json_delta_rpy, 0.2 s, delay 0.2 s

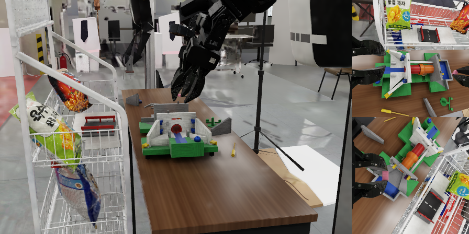R 414 -207 141, 37 23 -90, 55 -83 1, 25. L 474 70 192, 32 -35 -88, -93 6 -36, 25. Camera 698 1046 438, -20 -94 -29, -98 21 0

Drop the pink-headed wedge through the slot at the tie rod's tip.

{"right": {"position": {"x": 3.1, "y": 14.3, "z": 9.4}, "rotation": {"roll": 1.3, "pitch": -1.5, "yaw": 8.0}, "grip": 0.06}, "left": {"position": {"x": -2.1, "y": -9.1, "z": 8.5}, "rotation": {"roll": 1.5, "pitch": -2.4, "yaw": -7.1}}}
